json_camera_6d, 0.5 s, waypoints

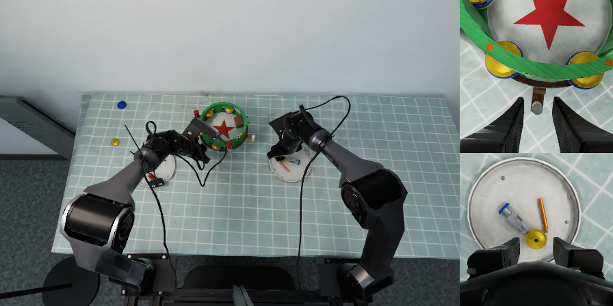R 184 5 885, 0 38 92, -87 45 -19, 43. L -100 -16 846, 28 4 96, 77 59 -25, 29. Camera 851, 0 -39 -92
{"right": {"position": [0.184, 0.005, 0.885], "rotation": [0.487, 0.808, -0.331, -0.873, 0.450, -0.187], "gripper": 0.043}, "left": {"position": [-0.100, -0.016, 0.846], "rotation": [0.575, -0.807, -0.137, 0.768, 0.590, -0.248], "gripper": 0.029}}

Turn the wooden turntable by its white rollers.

{"right": {"position": [0.184, 0.005, 0.885], "rotation": [0.480, 0.813, -0.330, -0.877, 0.444, -0.183], "gripper": 0.044}, "left": {"position": [-0.115, -0.030, 0.852], "rotation": [0.615, -0.773, -0.156, 0.728, 0.633, -0.265], "gripper": 0.011}}
